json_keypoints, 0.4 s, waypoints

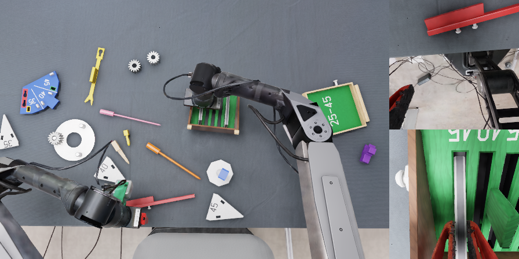R 458 -14 53, -9 2 -100, -14 -99 0, 10. L 134 196 157, -25 -6 -97, -8 -99 9, 98. Camera 279 0 995, 11 1 -99, -2 -100 -1
{"right": {"points": [468.3, -15.7, 172.2, 459.6, 0.8, 52.7, 455.5, -28.5, 52.7]}, "left": {"points": [164.3, 204.0, 272.4, 128.8, 137.7, 161.7, 138.8, 255.3, 151.5]}}

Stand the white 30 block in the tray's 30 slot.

{"right": {"points": [467.7, -15.8, 194.2, 458.4, -4.0, 74.8, 455.5, -23.8, 74.7]}}
